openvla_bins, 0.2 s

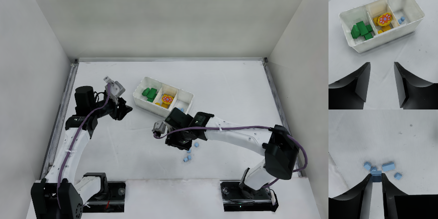R 68 154 917, -34 40 85, 18 -86 48, 15. L -156 -20 889, 70 -35 63, 67 63 -40, 41. Camera 969, 0 -52 -86

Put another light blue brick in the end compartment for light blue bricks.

135 85 137 127 138 139 0 128 128 128 128 128 128 108
